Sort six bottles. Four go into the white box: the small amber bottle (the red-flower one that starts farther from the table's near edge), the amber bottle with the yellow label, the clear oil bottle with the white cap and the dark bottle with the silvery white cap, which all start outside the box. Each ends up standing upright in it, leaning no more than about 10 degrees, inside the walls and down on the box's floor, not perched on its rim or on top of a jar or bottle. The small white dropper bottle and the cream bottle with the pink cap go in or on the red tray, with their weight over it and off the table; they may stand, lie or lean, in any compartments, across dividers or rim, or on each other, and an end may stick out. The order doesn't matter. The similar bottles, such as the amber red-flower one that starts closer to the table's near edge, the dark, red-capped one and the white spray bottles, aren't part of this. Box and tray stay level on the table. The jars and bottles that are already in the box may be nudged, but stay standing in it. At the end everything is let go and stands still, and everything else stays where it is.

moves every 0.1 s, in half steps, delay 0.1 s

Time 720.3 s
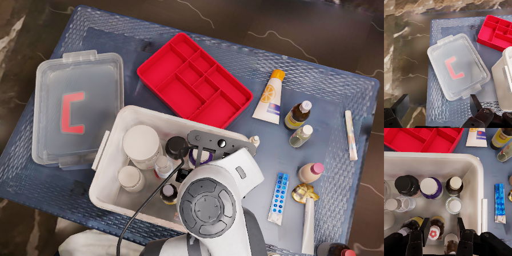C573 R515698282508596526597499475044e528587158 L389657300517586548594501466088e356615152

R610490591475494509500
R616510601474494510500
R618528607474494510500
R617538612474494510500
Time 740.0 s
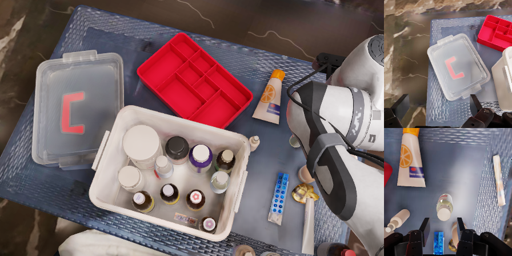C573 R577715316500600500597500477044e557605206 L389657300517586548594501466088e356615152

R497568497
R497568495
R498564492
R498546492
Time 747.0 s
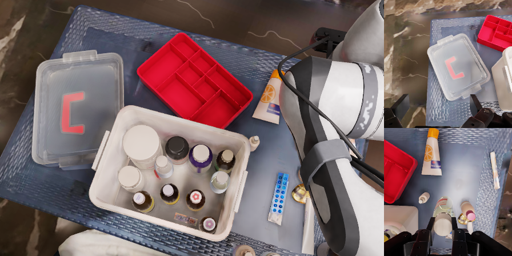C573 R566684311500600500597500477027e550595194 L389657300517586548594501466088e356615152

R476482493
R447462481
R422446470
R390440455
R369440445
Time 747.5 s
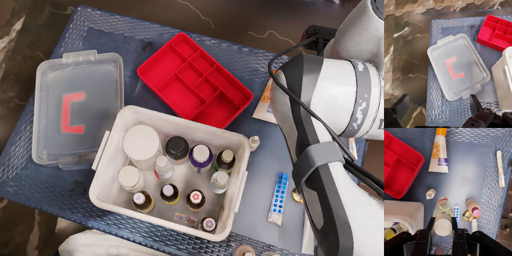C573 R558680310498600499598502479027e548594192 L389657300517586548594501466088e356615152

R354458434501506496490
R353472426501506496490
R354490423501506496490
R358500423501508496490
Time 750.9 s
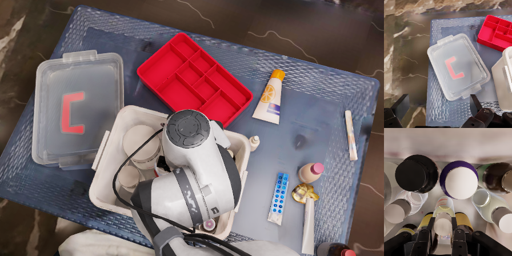C573 R498726287498600498598501478027e536595194 L389657300517586548594501466088e356615152

R502506500505502495490
R502506498
hold
hold
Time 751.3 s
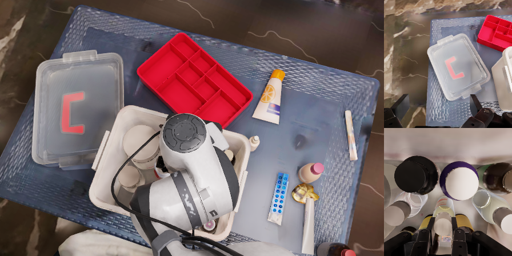C573 R498727287499600499597500477027e536595194 L389657300517586548594501466088e356615152

hold
R504498501
hold
hold
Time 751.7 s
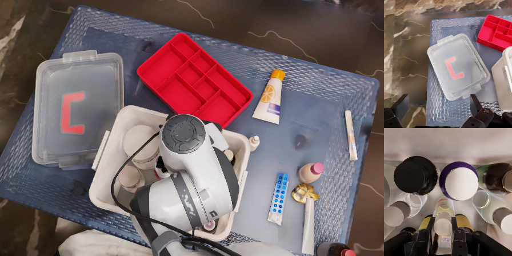C573 R498727287500600500597500477027e536595194 L389657300517586548594501466088e356615152

hold
hold
R500498498500500500517
R500498498500500500517
R500498500500500500517
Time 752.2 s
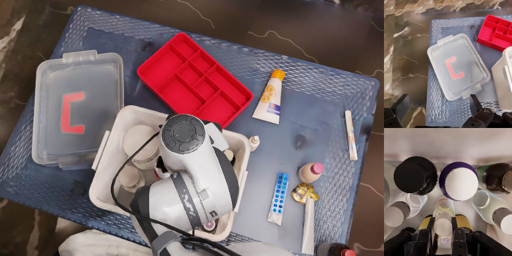C573 R498727287500600500597500477030e536595194 L389657300517586548594501466088e356615152

R502498500500500500511
R502482500
R502468498
R502430498
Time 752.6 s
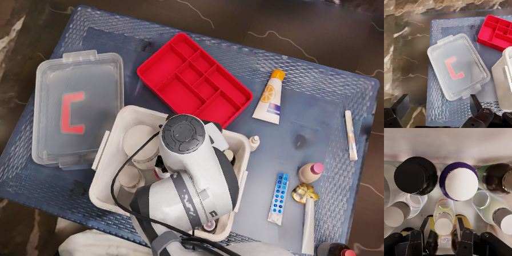C573 R498727287500600500597500477044e535595194 L389657300517586548594501466088e356615152

R503396497
R513366493
R521348491
R539356489497496503500
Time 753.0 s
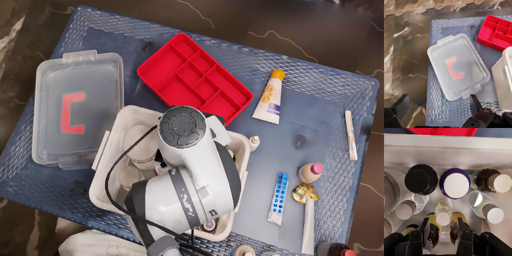C573 R499714288501600502597499475044e535592188 L389657300517586548594501466088e356615152

R555370490495496503500
R580400491495496503500
R597426493493496506500
R614458496493494506500
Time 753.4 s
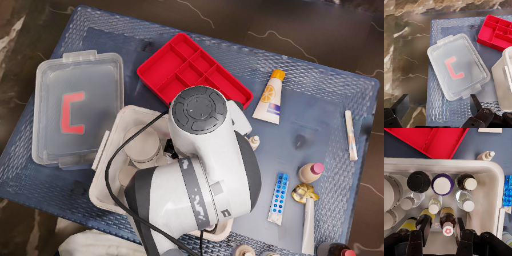C573 R508696289502600503597498475044e535589177 L389657300517586548594501466088e356615152

R626480495493494506500
R634506495493494506500
R638524494493494508500
R638542492495494507500
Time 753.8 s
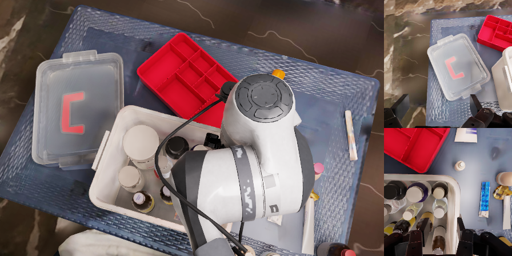C573 R528692290503600502597498474044e538588175 L389657300517586548594501466088e356615152

R636552495495494507500
R631564502497494507500
R628572507497494507500
R625576510499494506500
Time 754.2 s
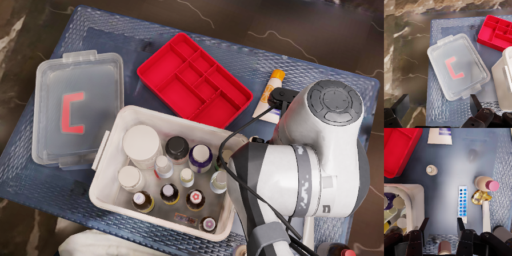C573 R551699289502600500597498474044e541588177 L389657300517586548594501466088e356615152

R623576512499494504500
R611570511499492504500
R601564511498492502500
R583550513498492502500
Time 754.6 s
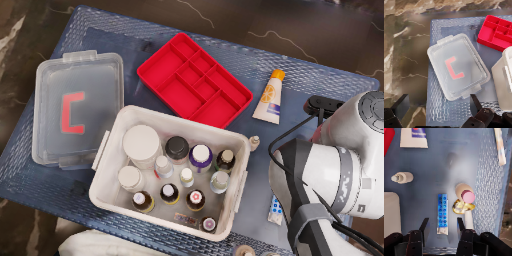C573 R569709289501600500596499474044e546590183 L389657300517586548594501466088e356615152

R571540515498492502500
R551528518500492502500
R539522518500492502500
R524514515500494502500
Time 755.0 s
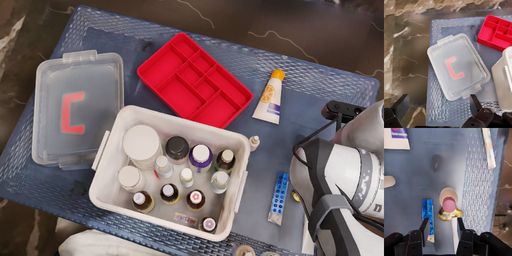C573 R579715289501600500597499474044e550592187 L389657300517586548594501466088e356615152

R515508513498494502500
R509506512498494502500
R509504512498494502500
R508506510498494502500
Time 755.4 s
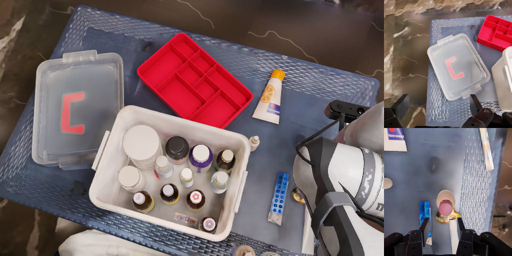C573 R581715290501600501597499474044e551593188 L389657300517586548594501466088e356615152

R508506508498494502500
R508506508498494502500
R508506508498494502500
R508506508498494502500
R508506508498494502500
R506506507498494502500
R503504505
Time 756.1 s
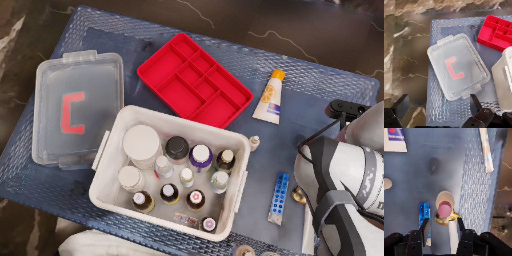C573 R582716290501600501597499475044e551593188 L389657300517586548594501466088e356615152

hold
R496500501
R494498499
R494498499
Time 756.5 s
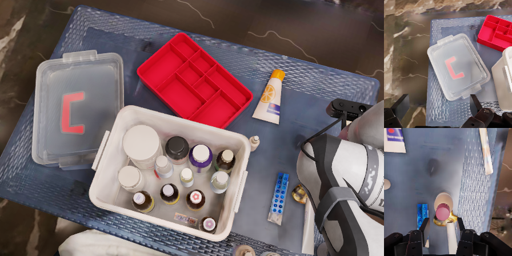C573 R582716291501600501597500477044e552594189 L389657300517586548594501466088e356615152

R494498499
R494498499
R493498497
R495498497
R495498497
R495498497
R495498497
R495514497
R497530497
R499552496
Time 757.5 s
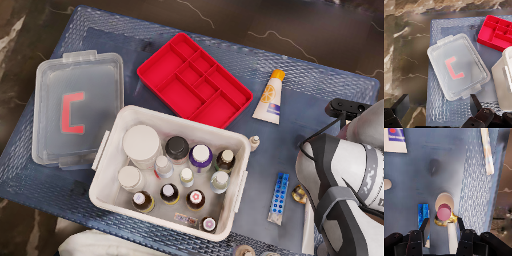C573 R582717291500600500597500477044e552594190 L389657300517586548594501466088e356615152

R500568498
R500570500
R502566500
R502550498
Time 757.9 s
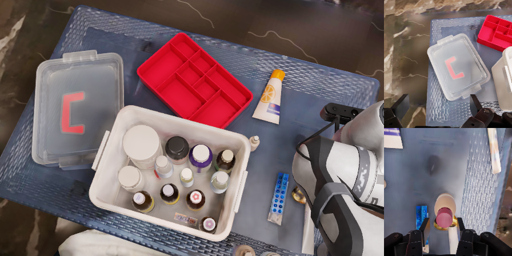C573 R582725291499600499597501477044e554596194 L389657300517586548594501466088e356615152

R502536498
R502518498
R503508495
R503502495
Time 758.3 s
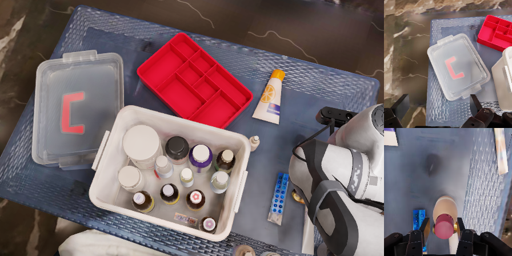C573 R582731291499600499597501477044e555598197 L389657300517586548594501466088e356615152

R503500495
R503500495
R503500495
R501500494
R500500492
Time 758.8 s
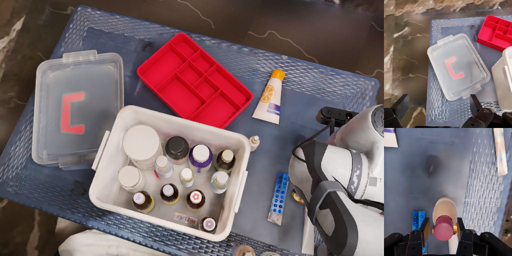C573 R582731292499600500597501478044e555598197 L389657300517586548594501466088e356615152

R500498492
R501496494
R501494494
R501494494
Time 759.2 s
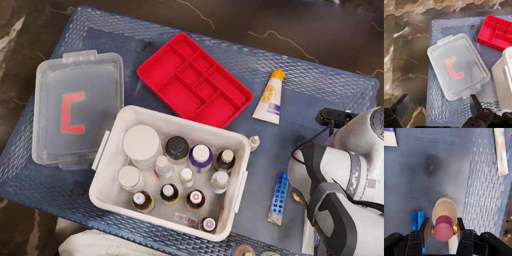C573 R582731291499600500597501478044e555598197 L389657300517586548594501466088e356615152

R501494494
R501494494500502500460
R501494494500502500460
R499494496500502500460
R499494496500502500469
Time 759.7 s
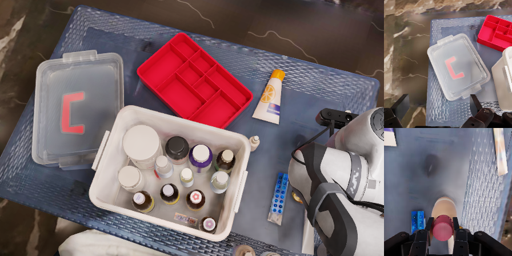C573 R582731291499600500597501478030e555598197 L389657300517586548594501466088e356615152

R499478496500502500472
R499460496500502500472
R497424497500502500472
R497392495
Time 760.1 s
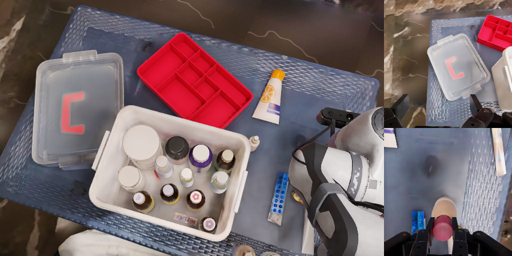C573 R582730292500600501597500478028e555597196 L389657300517586548594501466088e356615152

R487378499
R479378507
R470406513
R465434516
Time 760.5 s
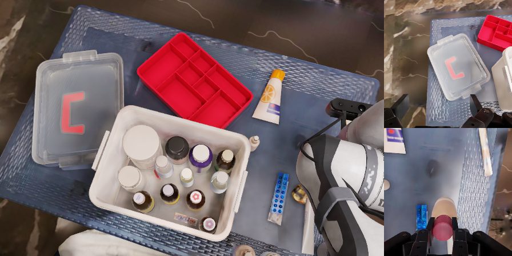C573 R583714292502600501597499478028e552593189 L389657300517586548594501466088e356615152

R468466513497502505490
R474484510497504505490
R479492507497504505490
R483494506497504505490
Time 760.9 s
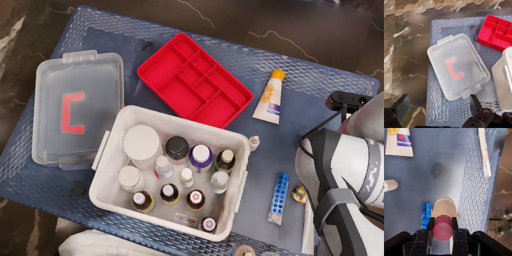C573 R581709293502600502598498478028e550592187 L389657300517586548594501466088e356615152

R483494506497504505490
R483494506497504505490
R483494506497504505490
R483494506497504505490
R483494506497504505490
R485492507497502505490
R490494508
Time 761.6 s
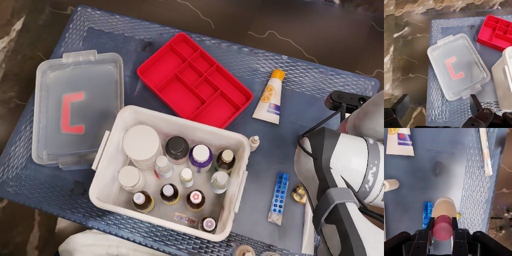C573 R579709292501600501597499477028e550592187 L389657300517586548594501466088e356615152

R495498507
R499502504
R501504504
R501504504
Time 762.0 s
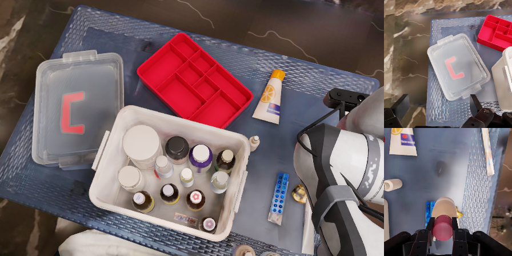C573 R578708293500600500597500477028e550592187 L389657300517586548594501466088e356615152

R501504506
R501504506
R501502506
R501502504
R501504504
R501504504
R501504504
R490492512
R480482521
R452466543
R428454563
R402454585
R386458599
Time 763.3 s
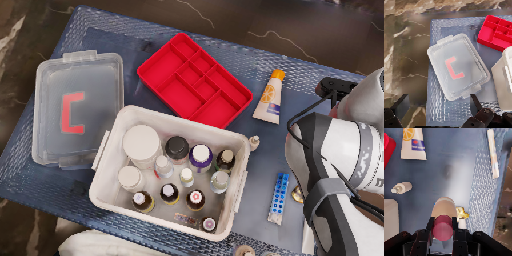C573 R571702298500600500597500477028e549593188 L389657300517586548594501466088e356615152

R380472606
R383484612
R388496615
R393502618
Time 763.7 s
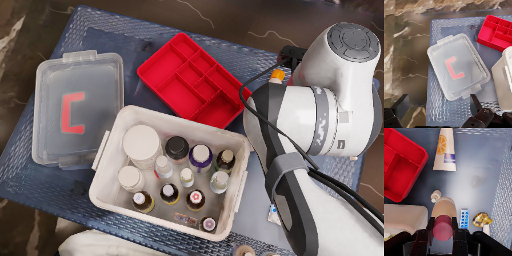C573 R551696312498600501597502477028e546596196 L389657300517586548594501466088e356615152

R397512619
R399518618
R413542607
R427562596
